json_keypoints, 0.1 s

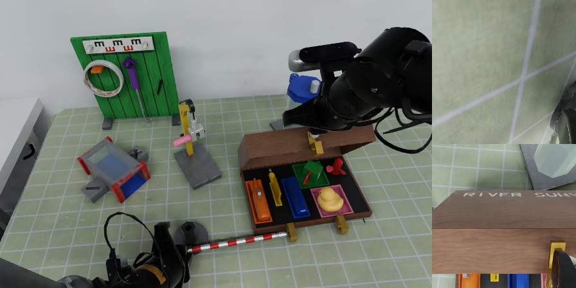R 391 -124 206, 50 6 -87, 13 -99 0, 16. L 250 118 25, 65 -26 -72, 76 11 64, 10. Camera 18 34 588, 66 3 -75, -1 -100 -5
{"right": {"points": [331.0, -131.6, 310.3, 388.4, -106.4, 206.4, 393.0, -141.9, 206.5]}, "left": {"points": [171.8, 149.1, 110.7, 261.0, 120.1, 34.4, 238.2, 116.8, 14.9]}}

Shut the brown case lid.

{"right": {"points": [301.2, -135.1, 295.7, 358.6, -117.0, 191.4, 361.3, -136.8, 191.4]}, "left": {"points": [171.9, 149.2, 110.8, 257.3, 119.6, 31.2, 242.1, 117.4, 18.3]}}
